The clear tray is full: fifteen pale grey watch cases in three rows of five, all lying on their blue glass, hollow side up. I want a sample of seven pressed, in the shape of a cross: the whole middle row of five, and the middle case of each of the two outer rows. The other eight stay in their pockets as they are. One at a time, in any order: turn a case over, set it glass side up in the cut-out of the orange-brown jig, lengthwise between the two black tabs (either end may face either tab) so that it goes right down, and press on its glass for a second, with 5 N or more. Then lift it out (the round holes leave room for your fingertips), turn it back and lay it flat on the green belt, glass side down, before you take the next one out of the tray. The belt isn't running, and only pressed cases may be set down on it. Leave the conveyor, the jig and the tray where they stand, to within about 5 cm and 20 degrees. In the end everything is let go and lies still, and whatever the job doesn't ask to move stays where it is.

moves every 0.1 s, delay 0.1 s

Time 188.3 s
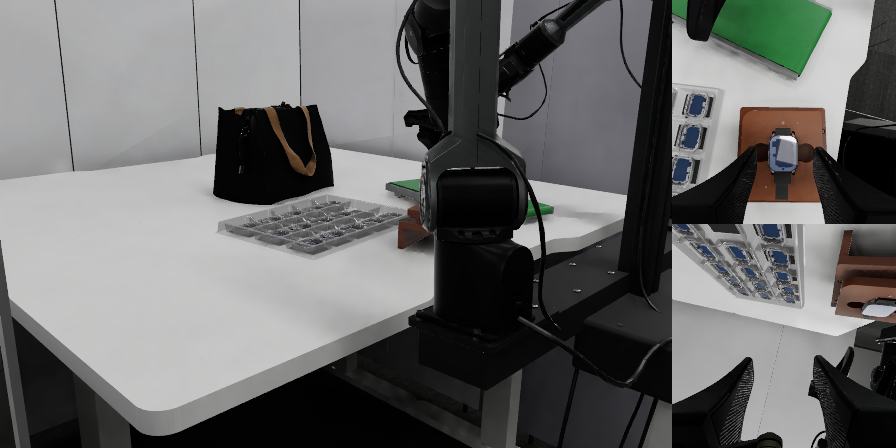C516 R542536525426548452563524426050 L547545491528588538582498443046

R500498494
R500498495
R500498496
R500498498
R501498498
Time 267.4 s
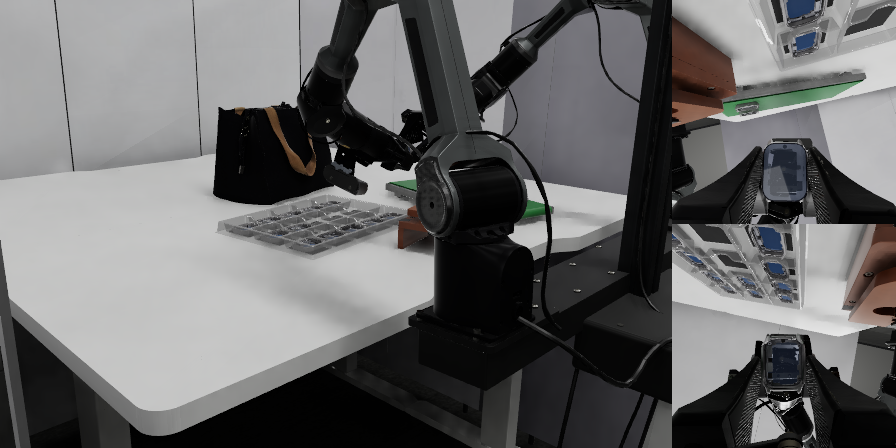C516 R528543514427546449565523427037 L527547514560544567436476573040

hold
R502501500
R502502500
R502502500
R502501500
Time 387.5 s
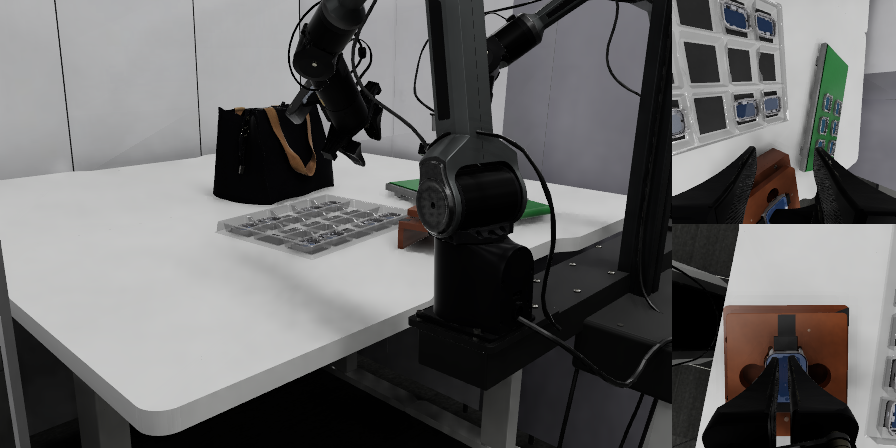C516 R545559488479594472418499557006 L512542505535569563552430548046

R498466511492518495500
R498465514485531492540
R497469518481540490540
R497475519477545488530 L504502498500504504500
R496477518476546488511 L508504497500508508500
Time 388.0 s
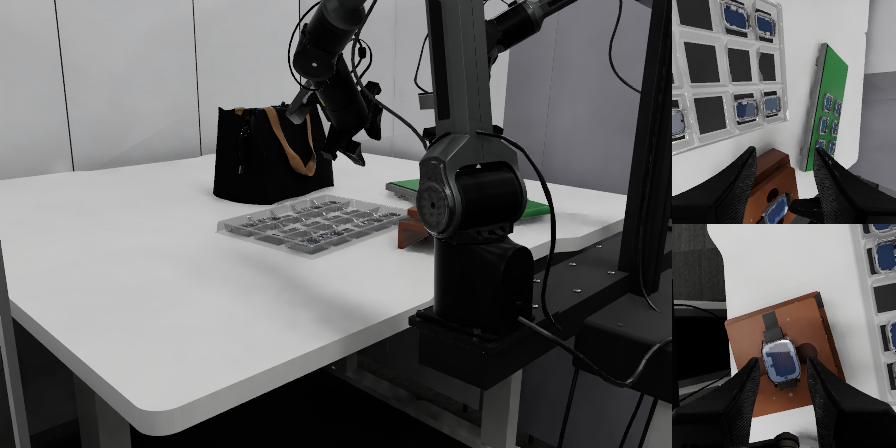C516 R544550494476590464453522586048 L513542505535570563554430548046

R496478518475545487500 L514505492501517519500
R497480517474545487500 L517506488502525527500
R498482517472544486500 L520504486503532533500
R498483516472543485500 L522503485503535535500
R499484516471542485500 L528502486504537533500
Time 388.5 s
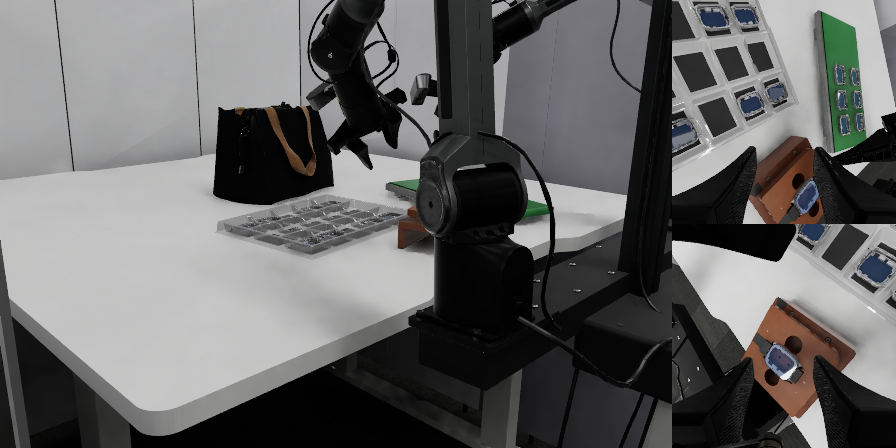C516 R542545501466582454511553584049 L519543500530578555585452522046

R499485516470541485500 L534502487504538532500
R498485516469541485500 L542504488505539529500
R497485516468540485500 L548505489505540527500
R496485516467539484500 L552510491506539523500
R496485516466538484500 L554515493506537520500
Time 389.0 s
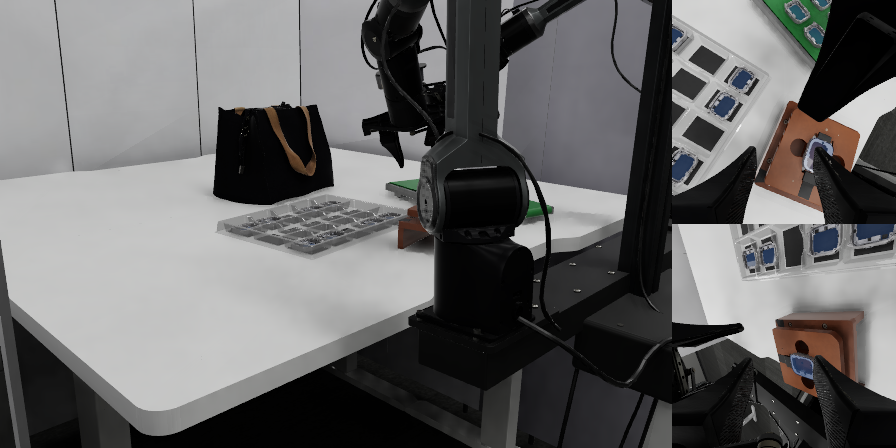C516 R541542508452570447563569535049 L537545494526585545594488468046

R496487515465537484500 L541522496505527513500
R496488515464536485500 L527527499504517508500
R495490514462536485500 L512527501501508504500
R493491514461535485500 L506524501
R490493513460534485500 L503515502
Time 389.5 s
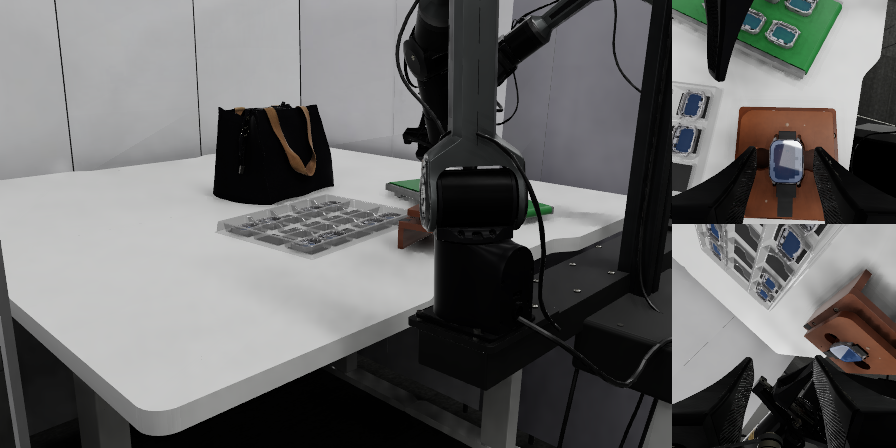C516 R538539515437556447577554465049 L547553493527586542583501444046

R487495512460533485500 L502509501
R486498505471523490500 L502505501
R485501500482514495500 L502504500
R490500500492506499500 L502504500
R494499499496503500500 L502504500
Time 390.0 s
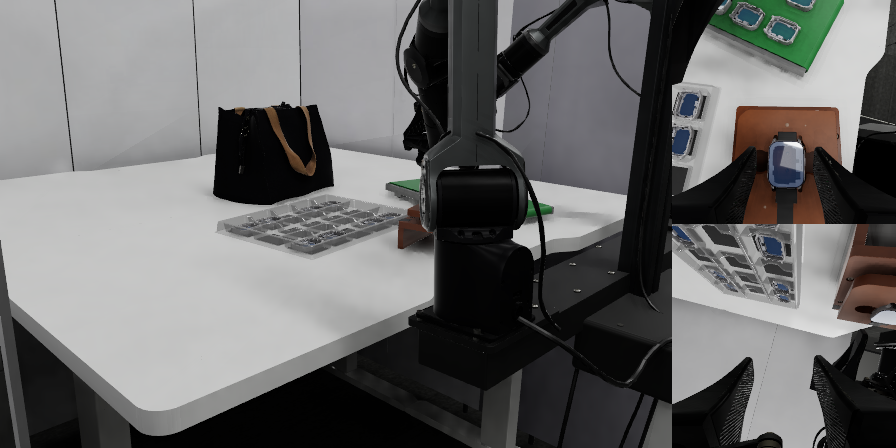C516 R534541517427547450565524428049 L547554493527586543583502444046

R498496500 L502504500
R498496500 L501502500
R499496499
R499496500
R499496499
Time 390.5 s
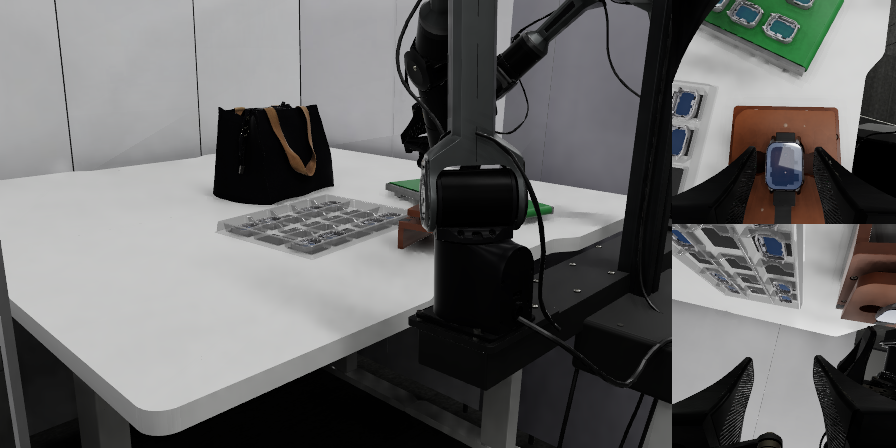C516 R533541518427547450565524428049 L548555493527586542583501444046

R500497499
R500497499
R500497499
R500498499
R500498499
R500498499
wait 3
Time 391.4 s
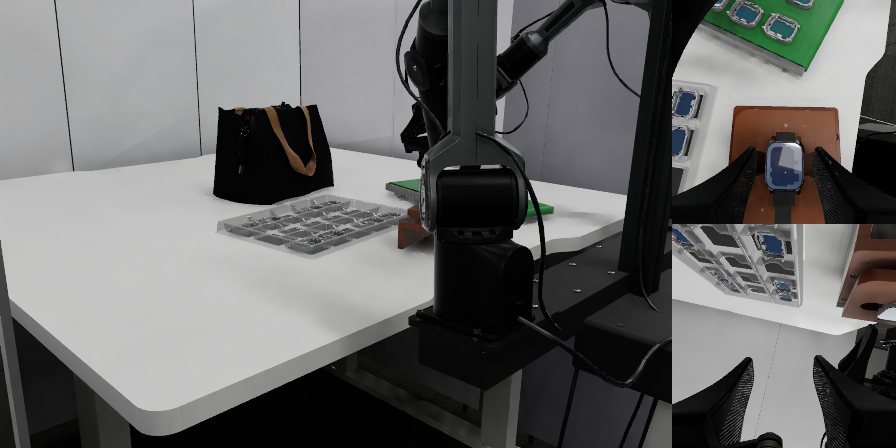C516 R533540517427546450565523427049 L548555493527586542583501444046

hold
L500506500
L499511501
L499515501
L499515501
L498511500
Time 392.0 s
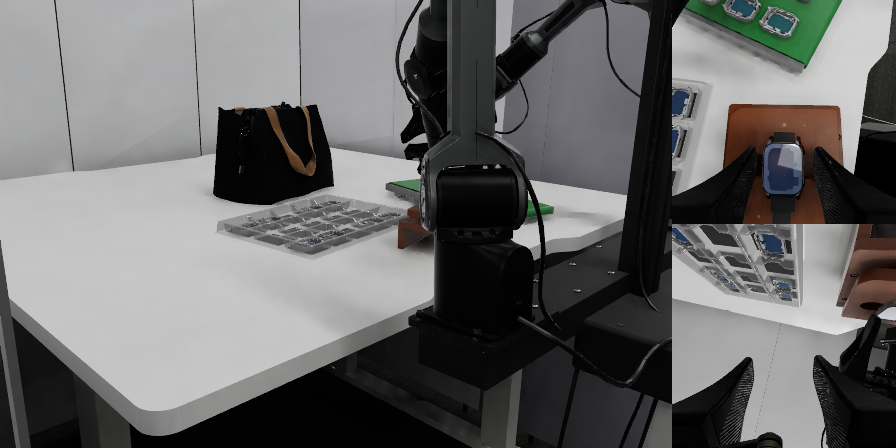C516 R533540517427546450565523427049 L548559493528587542583500444046

L498508500
L498504501
L498503501
L498501500
L498501500
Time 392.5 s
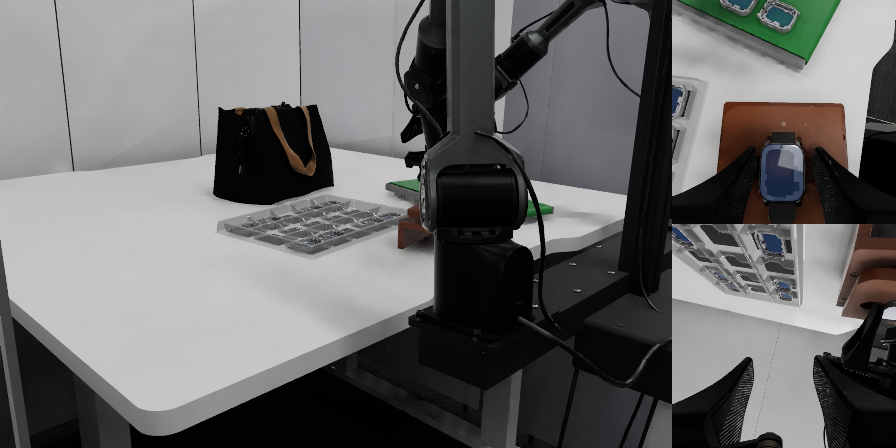C516 R533540517427546450565523427049 L548561493528586542583500444046

L498501500
L498500500
L498500500
hold
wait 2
L499500500500499500484
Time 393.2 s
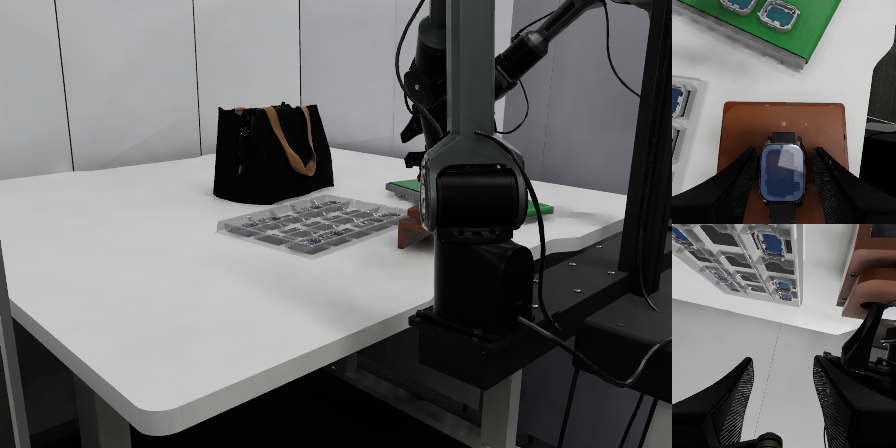C516 R533540517427546450565523427049 L548561493528586542583501444046

L499500500501499500484
L500500500500500500492
L500500500500500500495
L500499500500500500495
L500500500500500500495
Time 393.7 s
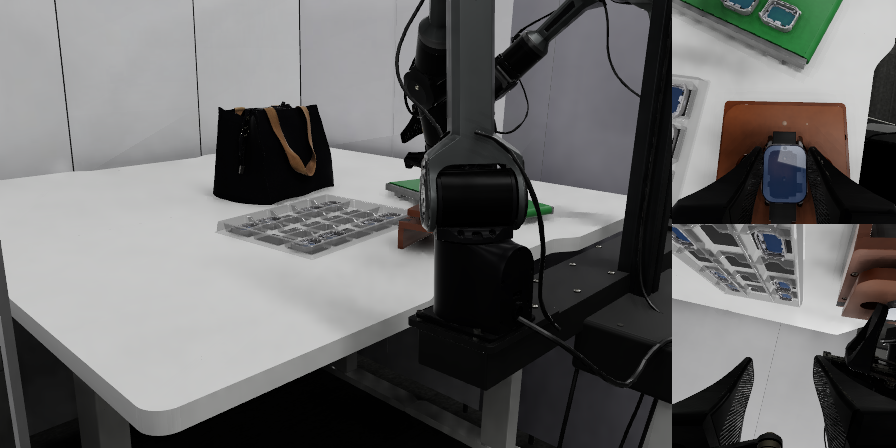C516 R533540517427546450565523427049 L548561493528586542583501444036

L500495500500500500505
L500491500
L499480501499497498500
L498469502499495496500
L493467504494482486500
L488471506490470478500
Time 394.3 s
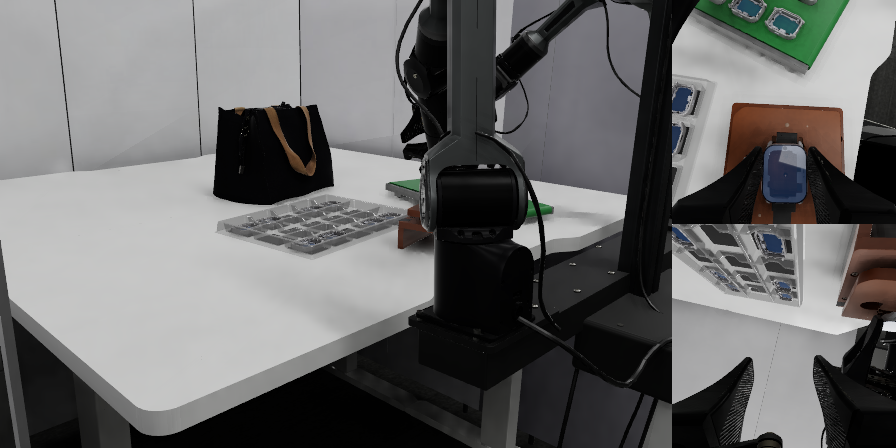C516 R533540517427546450565523427049 L547555493528586542586496450036

L485477507486462472500
L485481508486459469500
L486483509485459467500
L486487509485460466500
L487489510484461465500
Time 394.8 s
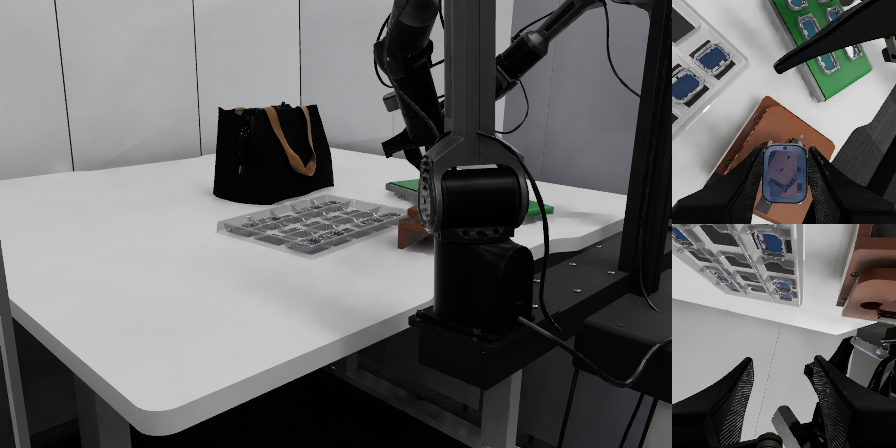C516 R533540517427546450565523427049 L540548497537582544590456507036

L487491510484461465500
L488492511484462464500
L488492511484463463500
L488492512484464462500
L488492512484465461500
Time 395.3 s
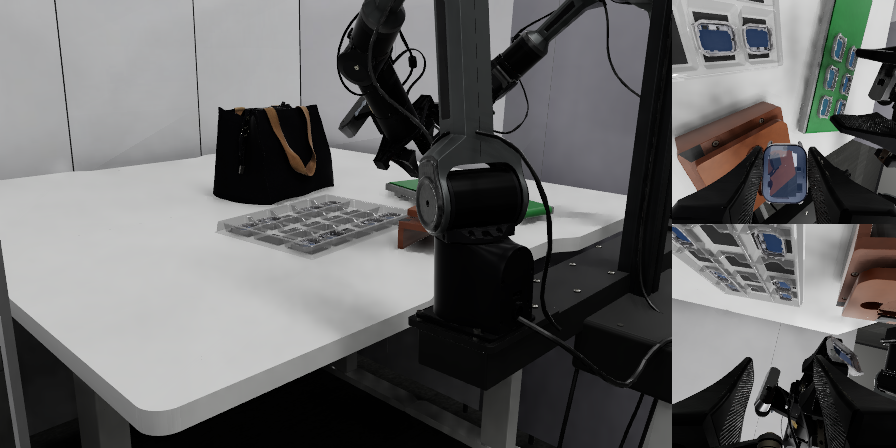C516 R533540517427546450565523427050 L534547501548573548543432560036

L488492513484466460500
L489492514484467459500
L489493515484468458500
L490493516485469457500
L492495520485470457500
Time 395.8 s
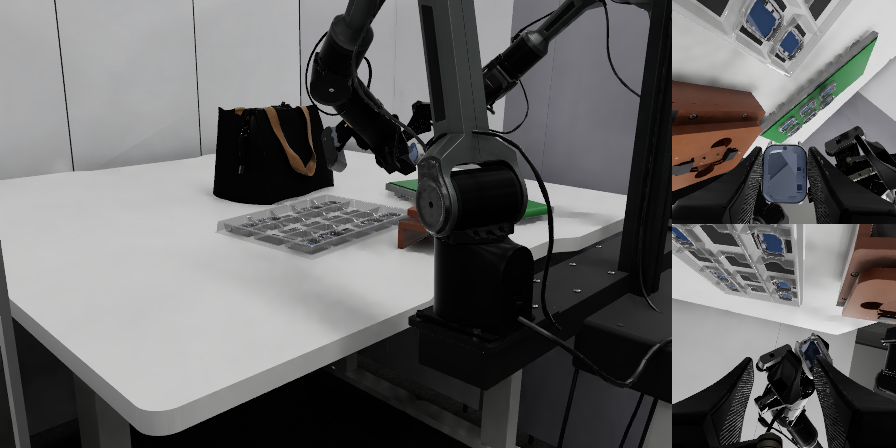C516 R533540517427546450565523427050 L528546506557558558473446580036

L494497523486472456500
L500499521490480468500
L506500519495489480500
L506497513499496491500
L507496508501500495500
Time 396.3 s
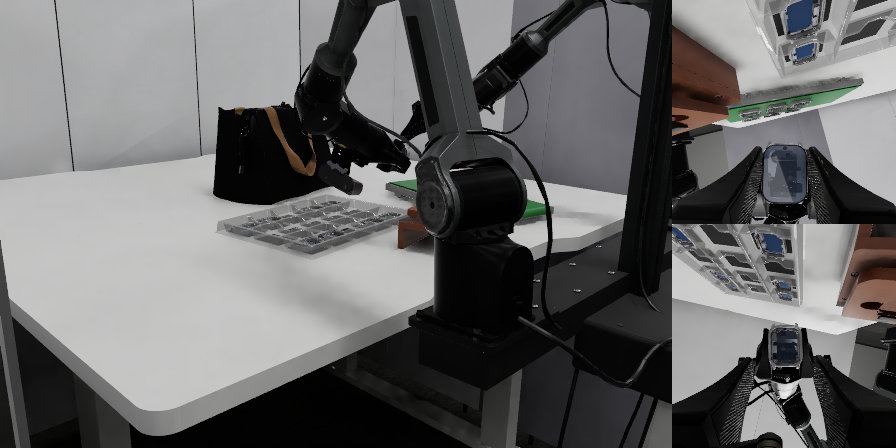C516 R533540517427546450565523427050 L526548513558546567436476573036

L505495504
L505495503
L505494503
L505494503
L505495502
L504497501
